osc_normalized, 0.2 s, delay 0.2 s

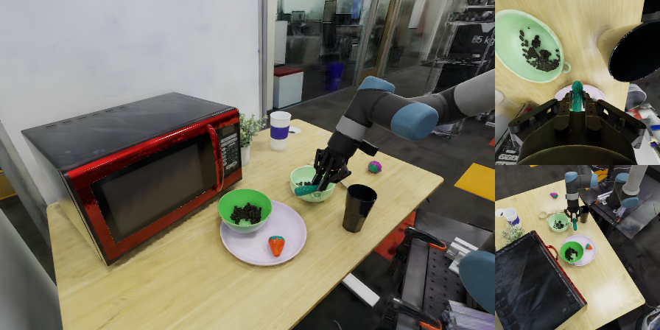R 461 -19 129, 23 34 -91, -81 58 1, 20. Camera 297 569 561, 49 -68 -54, -82 -58 0

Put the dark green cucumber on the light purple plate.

[-0.001, 0.111, -0.028, 0.005, 0.002, -0.046, 1.00]
